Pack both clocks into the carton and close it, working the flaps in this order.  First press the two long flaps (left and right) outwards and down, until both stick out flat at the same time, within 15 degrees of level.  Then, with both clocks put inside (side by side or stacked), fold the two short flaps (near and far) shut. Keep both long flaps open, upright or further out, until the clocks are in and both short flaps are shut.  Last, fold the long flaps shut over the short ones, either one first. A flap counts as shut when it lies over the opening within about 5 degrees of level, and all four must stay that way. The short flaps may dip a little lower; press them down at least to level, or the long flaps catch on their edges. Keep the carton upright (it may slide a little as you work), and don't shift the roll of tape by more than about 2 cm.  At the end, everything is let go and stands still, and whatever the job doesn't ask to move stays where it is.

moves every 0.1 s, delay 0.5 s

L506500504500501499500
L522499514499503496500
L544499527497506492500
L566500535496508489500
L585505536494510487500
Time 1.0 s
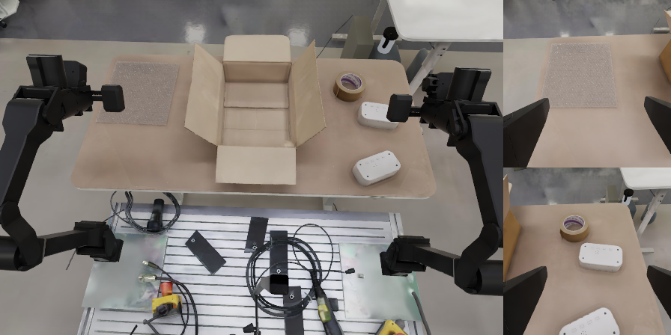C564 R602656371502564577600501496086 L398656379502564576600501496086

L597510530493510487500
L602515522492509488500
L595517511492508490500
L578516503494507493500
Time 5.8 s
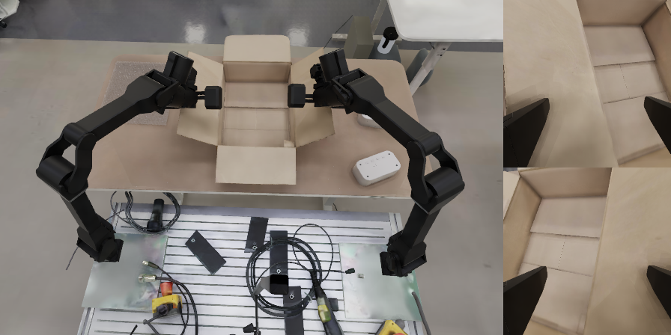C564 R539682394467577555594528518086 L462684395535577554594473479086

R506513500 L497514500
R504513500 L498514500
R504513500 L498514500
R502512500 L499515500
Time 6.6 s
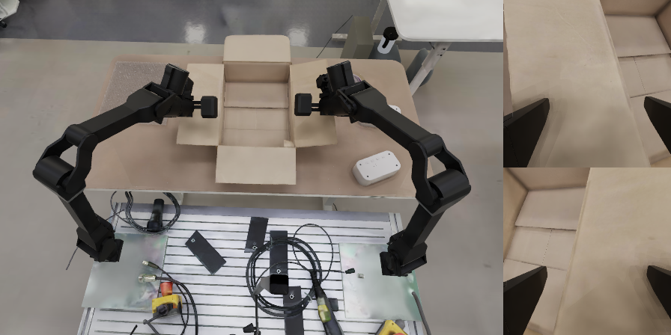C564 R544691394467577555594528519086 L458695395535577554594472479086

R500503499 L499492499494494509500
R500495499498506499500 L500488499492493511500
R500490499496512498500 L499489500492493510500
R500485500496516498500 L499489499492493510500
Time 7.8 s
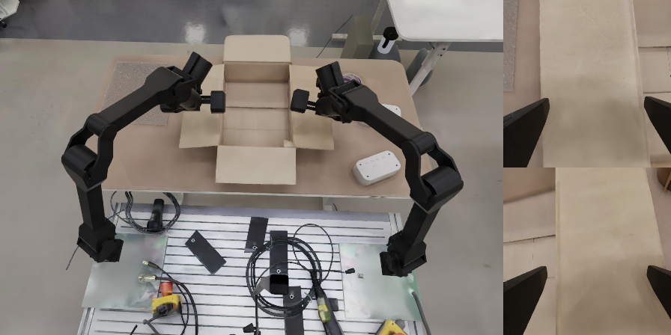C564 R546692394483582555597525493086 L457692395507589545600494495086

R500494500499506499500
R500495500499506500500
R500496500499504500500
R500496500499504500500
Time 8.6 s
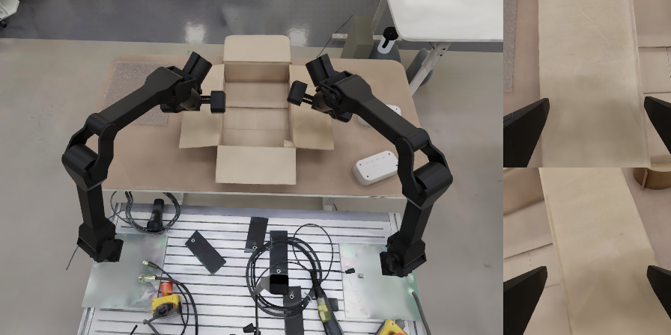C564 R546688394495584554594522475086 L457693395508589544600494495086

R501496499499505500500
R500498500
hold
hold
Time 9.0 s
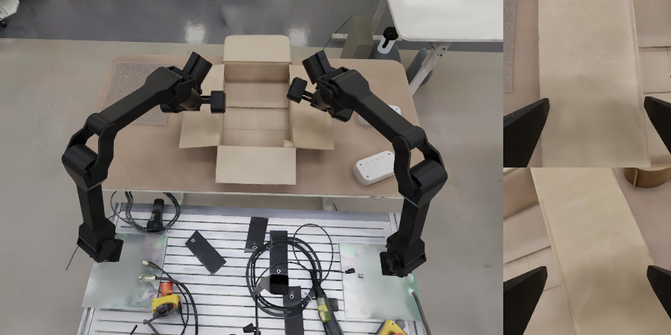C564 R546686394499585552592521467086 L457693395508589544600494495086

hold
hold
hold
L509500497499500500500
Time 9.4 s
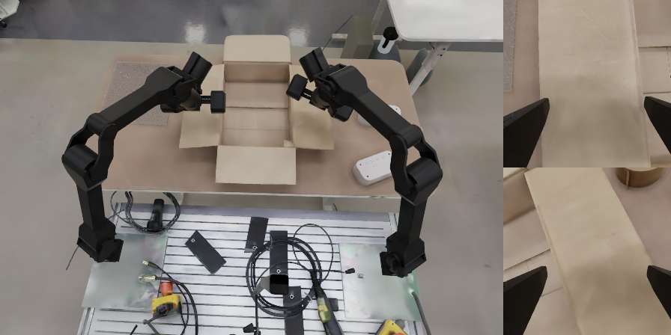C564 R546685394503586551590520462086 L457693395508589544600494495086

L529501489497499500500
L554502476496498501500
L568504464496497503500
L567505456497498504500
L556504457499498503500
L535503470
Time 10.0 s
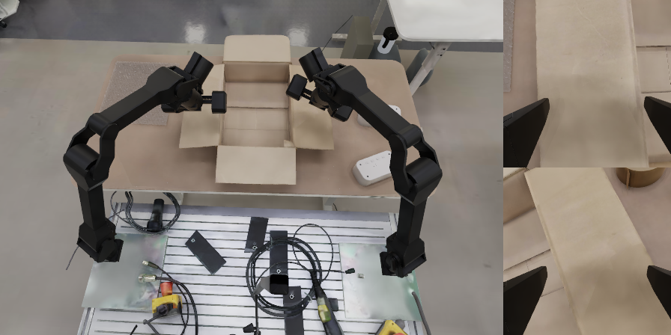C564 R546685394503586551590520462086 L460693394508590543600494495086

L514501488
L502500499
hold
hold
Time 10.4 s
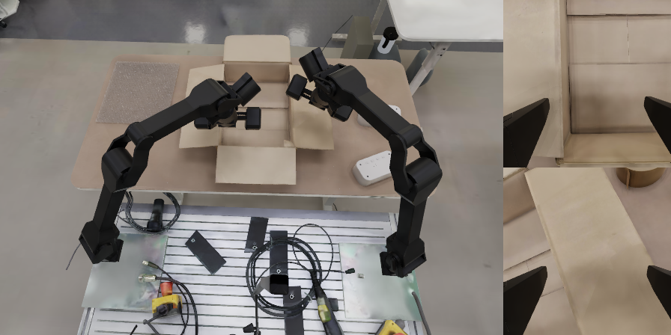C564 R546685394503586551590520462086 L484695378502592539600498498086

hold
hold
hold
hold
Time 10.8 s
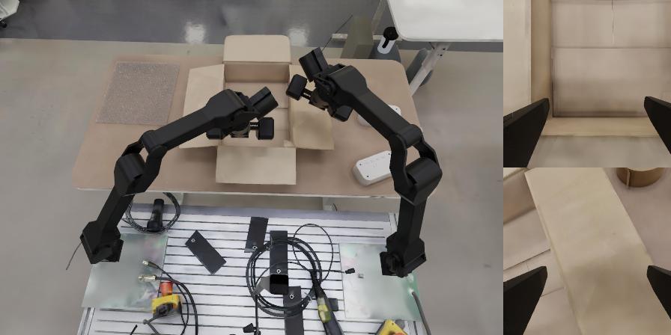C564 R546685394503586551590520462086 L490695373501592540600499499086

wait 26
R504503498499501500500
R513506494498505500500
R526514487495511500500
R538521480493517499500
R547526473492521498500
R552529466492524498500
R554530460492525498500
R554529455493526497500
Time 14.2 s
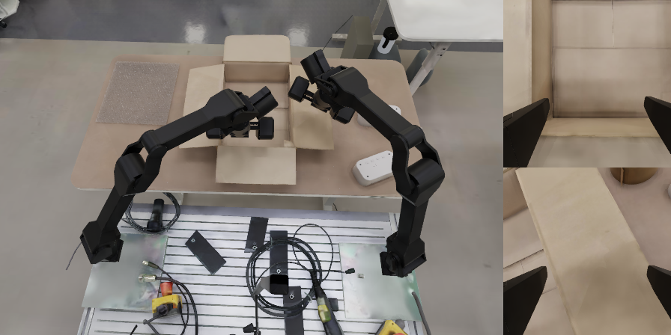C564 R549687392505587549589519458086 L490695373501592540600499499086

R551528453494525496500
R546524455495522496500
R539521460495519496500
R528515469497514497500
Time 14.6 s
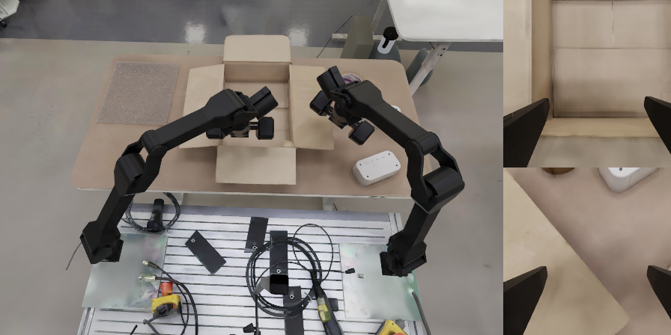C564 R568696379520591536572511432086 L490695373501592540600499499086

R516509481499508498500
R506504491500503499500
R501500498
hold
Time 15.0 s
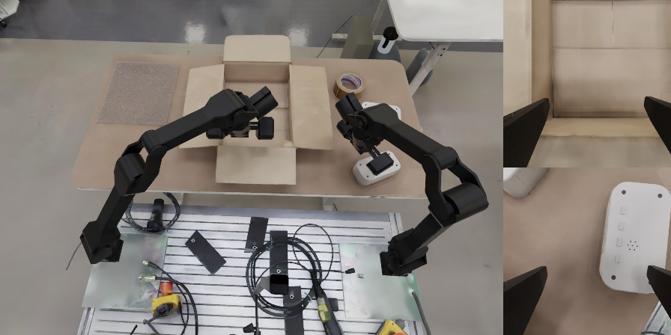C564 R587706361534592520547502412086 L490695373501592540600499499086

hold
hold
hold
R502505502 L500506500
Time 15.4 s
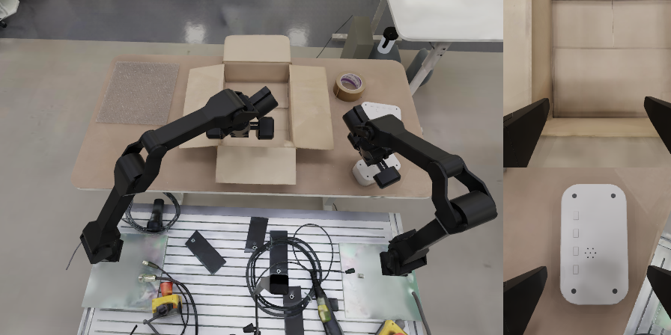C564 R592709353538591515538499407086 L490695373501592540600499499086

R504511503 L500512500
R506514502 L500515499
R505514502 L501514499
R505514502 L500514499
R505514502 L500514499
R506514502 L500511496
R505513503 L500508493
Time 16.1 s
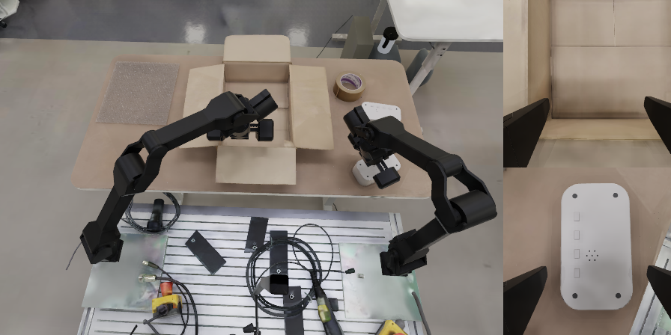C564 R593711354538591515537500407086 L490698373501592540600500499086

R504512502 L501504489
R504511501 L503502487500498500500
R502507501499500500494 L504501486500496500500
R500503500500500500494 L505501485500495500500
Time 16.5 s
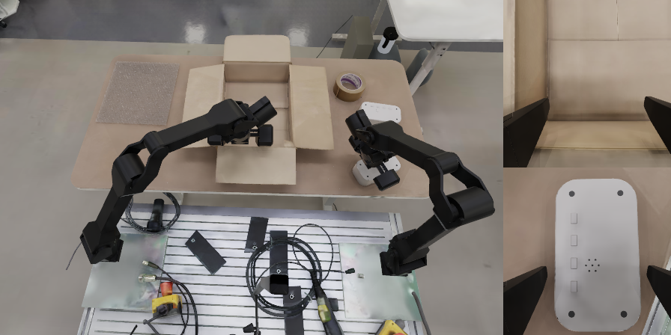C564 R595717355538591515537500407086 L490704372501592540600500499086

R499501500500500500488 L505502485500495500500
R500501499500500500488 L506502485499496500500
R500496499500500500488 L506501485499496500500
R500492499500500500488 L506502485499495500500
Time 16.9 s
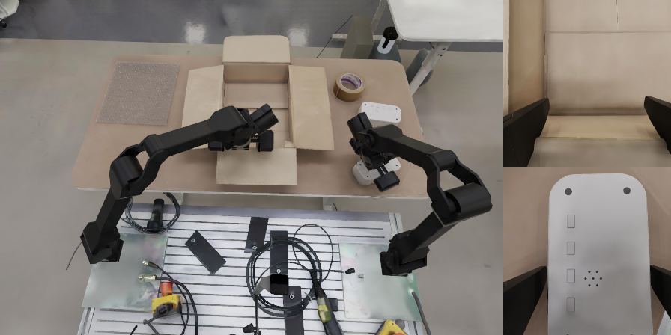C564 R597721355538591515537500407084 L491705368500591541600500500086

R500489500500500500489 L505501489499495500500
R500487501500500500490 L504500492499497500500
R500486501500500500494 L501496499
R500486500500499501494 L499493506
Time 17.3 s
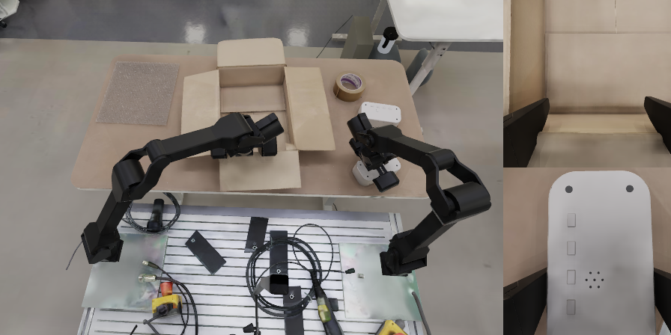C564 R597721355538591515537499407072 L492704363497591542600500507086

R500486500502493500494 L499489506
R499485501504487500504 L499487504
R499486501504483499500 L500485502502499497500
R500485501505482499500 L500486501503498493500
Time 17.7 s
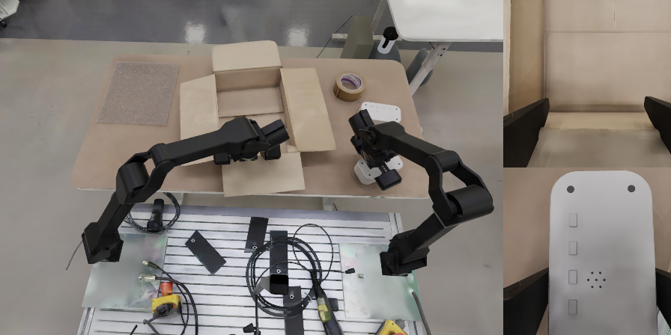C564 R597717355538591514537499407071 L494704359495591541599500512086

R499486500505482499500 L500486501505497487500
R500486501505482499500 L501485501506496482500
R500486501504482499500 L502485500507496481500
R499485501505482499500 L501486500506496481500
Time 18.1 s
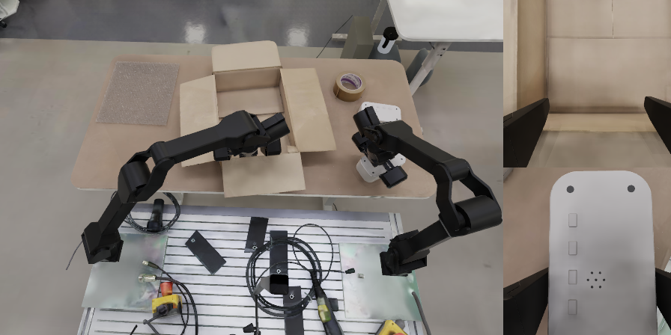C564 R597711356536591521547502412071 L494700361496592540599499513086

R499485501505482499500 L500485500506496481500
R499486501505482499500 L501485500507496481500
R500491501503490499500 L500491501504498489500
R499497500501496499500 L500497501501500496500
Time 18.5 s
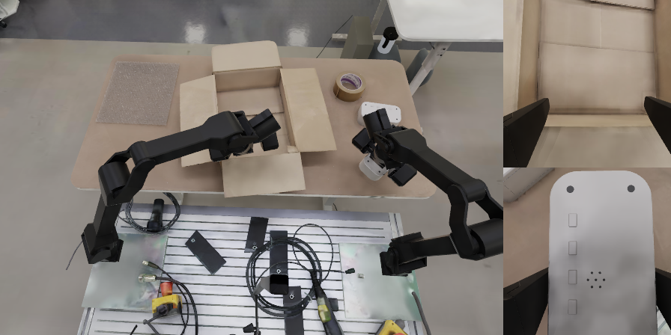C564 R597706356530589535567506426071 L494694361511588546597480516086

hold
hold
hold
hold
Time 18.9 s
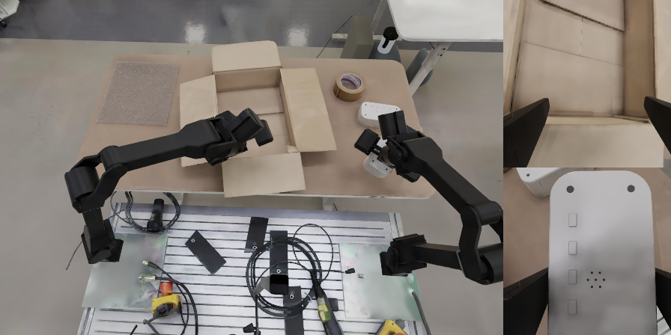C564 R597700356521586546583509445071 L495689361530579554587455518086

L502499505500499498500
L505498520500496493500
L510495541499494486500
L512492564499491480500
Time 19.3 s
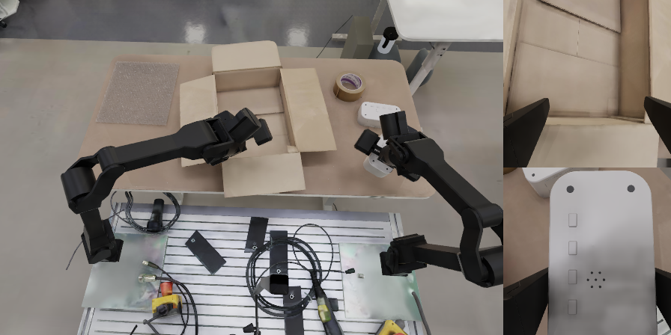C564 R597700356520586547584510446071 L495689361531578554587453518086

L507488583501490475500
L497485597503490471500
L483480608506491470500
L467477610509492471500
L450476606512493473500
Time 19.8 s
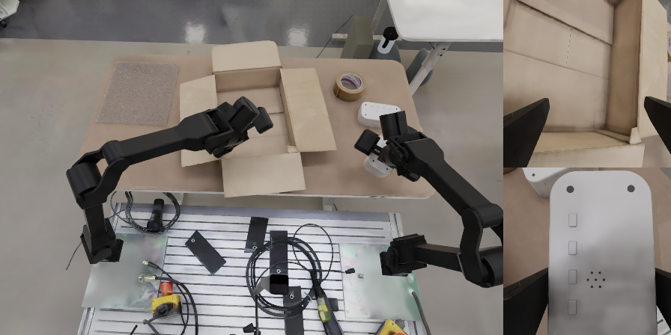C564 R597700356520586547584510446071 L498688373537575555579443524086

L435477596514494476500
L426480582515495480500
L427482564515497484500
L433486547514498489500
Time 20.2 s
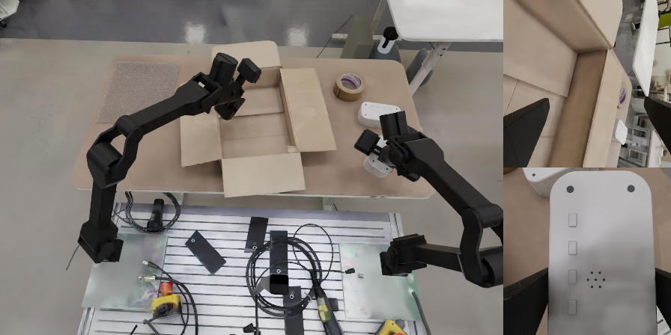C564 R597700356520586547584510446071 L496682412555554564547417530086

L449491531511499493500
L468495517506500496500
L488498506
hold
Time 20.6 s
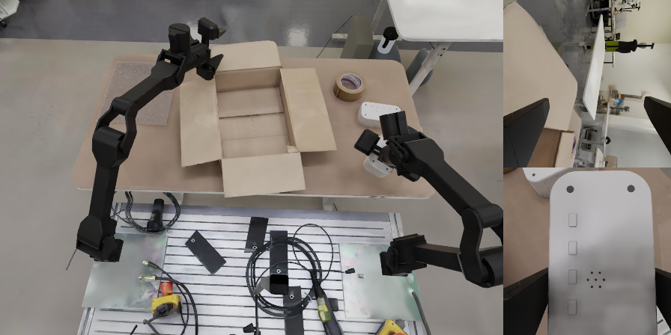C564 R597700356520586547584510446071 L472674450561523576515403517086

hold
hold
hold
hold
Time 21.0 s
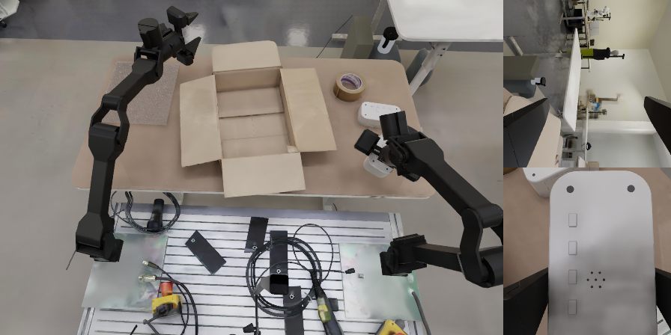C564 R597700356520586547584510446071 L454671463561507579504400506086

hold
hold
hold
hold
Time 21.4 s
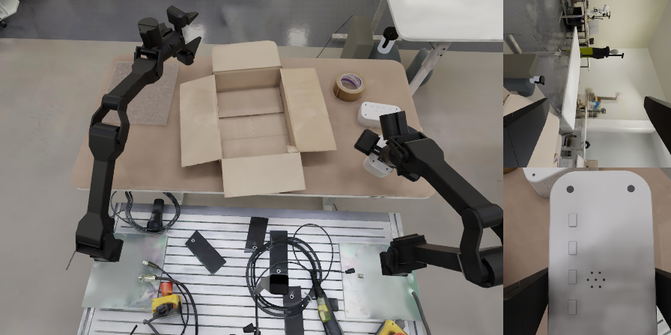C564 R597700356520586547584510446071 L454671463562507578504400506086

R499499502
R493496508500497500500
R484491517501493500500
R476487526501488500500
R468484533502485501500
R460481538503482501500
R452481541504479500500
R444481544504477500500
R438482545505476500500
R433484543506474500500
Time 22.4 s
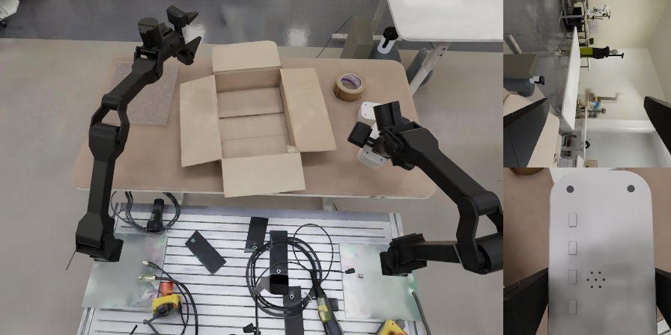C564 R590696364515586550589510456071 L454671463562507578504400506086

R428487540507473500500
R425490535507473500500
R423493530508473500500
R423496524509474500500
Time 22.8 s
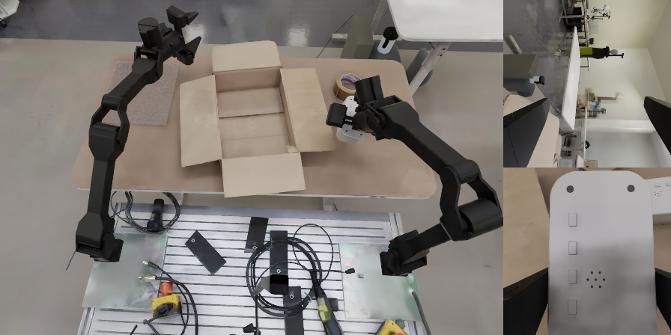C564 R571690382499583556598512485071 L454671463562507578504400506086

R426498518509475500500
R430500512509477500500
R435502507509478500500
R443504503508481500500
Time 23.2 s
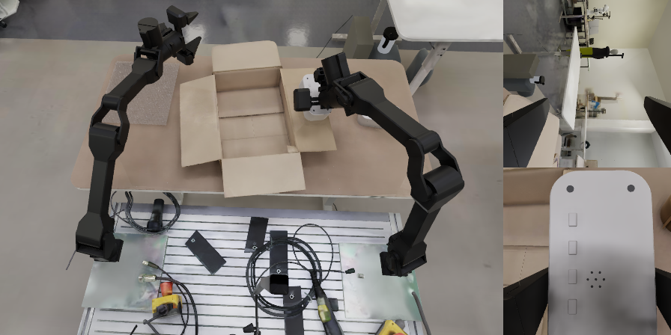C564 R543686399477578558597512522071 L454671463562507578504400506086

R452504500507484501500
R462503498506487501500
R472503498505490500500
R483502498503494500500
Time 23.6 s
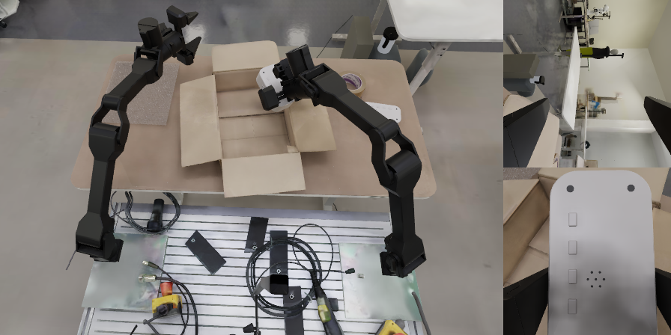C564 R514686407458571556584507555071 L454671463562507578504400506086

R493500500
hold
hold
hold
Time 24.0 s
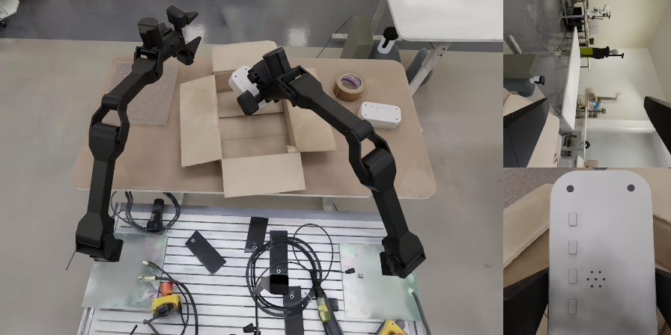C564 R496689408446566551570502572071 L454671463562507578504400506086

hold
hold
hold
R500506501
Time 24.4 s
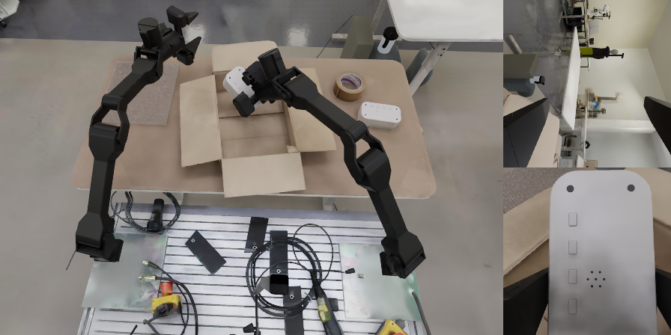C564 R493689408444566551567500574071 L454671463562507578504400506086

R499511500
R498515501
R498514502
R497513502
R498513502
R499513502
R499515501
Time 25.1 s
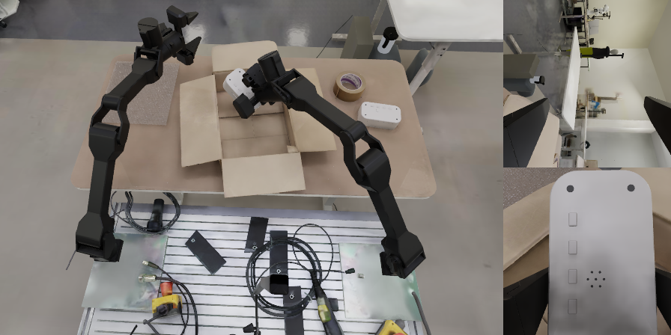C564 R493692408444566551567500574071 L454671463562507578504400506086

R499514502
R498514502
R498514502
R498515502
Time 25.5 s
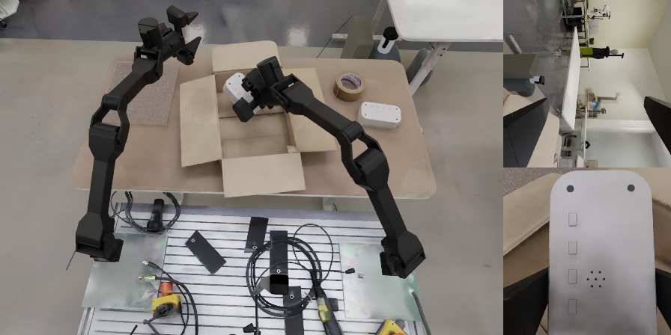C564 R492697409444566551567500574071 L454671463562507578504400506086

R498514502
R498514502
R499513503
R499513504
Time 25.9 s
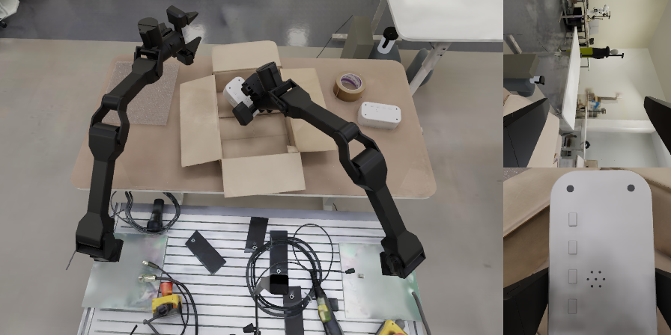C564 R492703409444566551567500574071 L454671463562507578504400506086

R498513504500500500507
R498512504
R497509504
R496506504
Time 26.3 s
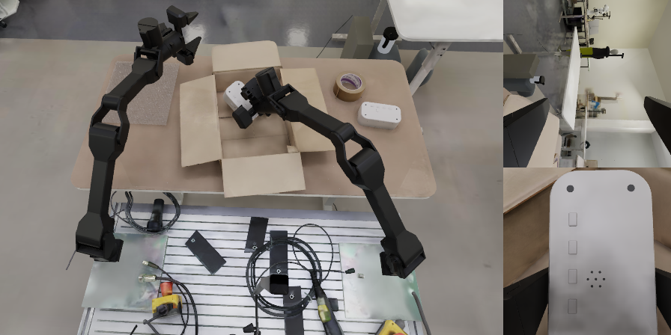C564 R491708410444566551567500574071 L454671463562507578504400506086

R495506504
R495508504
R496510504500500500507
R496510503
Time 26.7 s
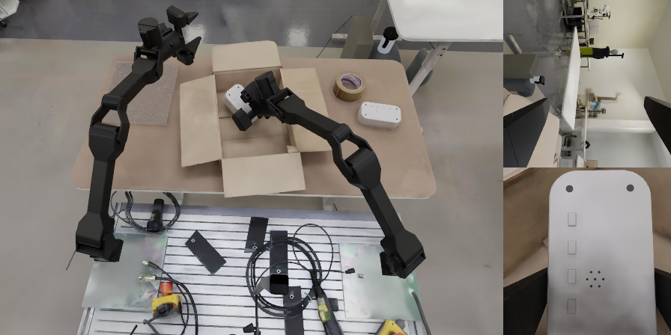C564 R491714412444566550567500574072 L454671463562507578504400506086

R497512503
R497512503
R498509502
R500508501
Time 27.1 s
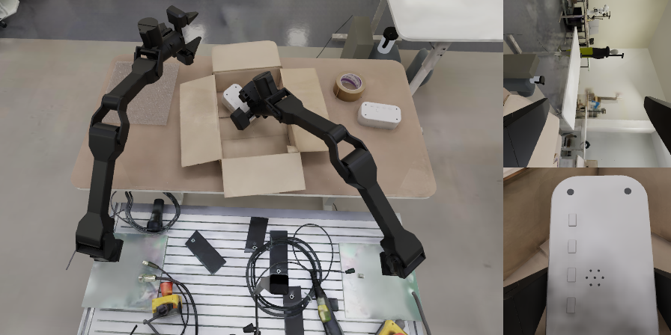C564 R489715414443564551567500574073 L454671463562507578504400506086

R501505500499500499514
R501502499499500499513
R502497498499500499508
R500490496
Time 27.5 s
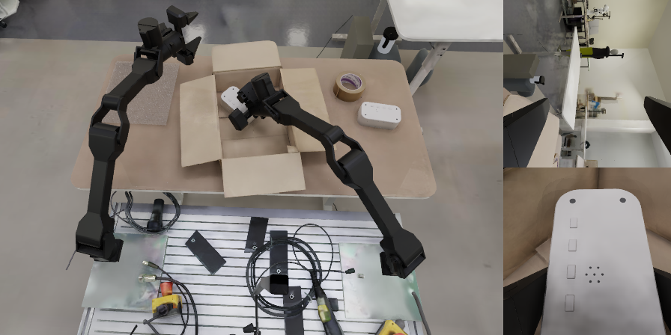C564 R487717415443564552567500574073 L454671463562507578504400506086

R501486495
R501488494
R502489495
R502488495
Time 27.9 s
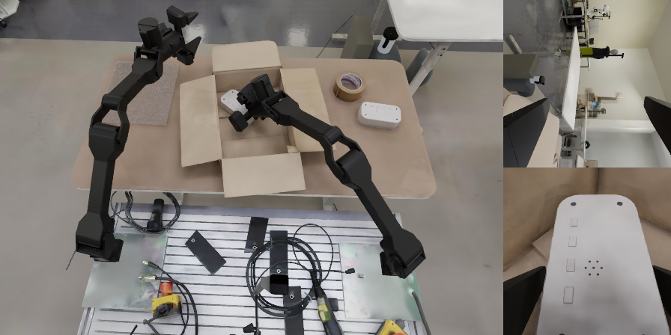C564 R488719415444565550567500574086 L454671463562507578504400506086

R502488496501500499500
R502488495502498498500
R503488496504496497500
R503487497505494496500
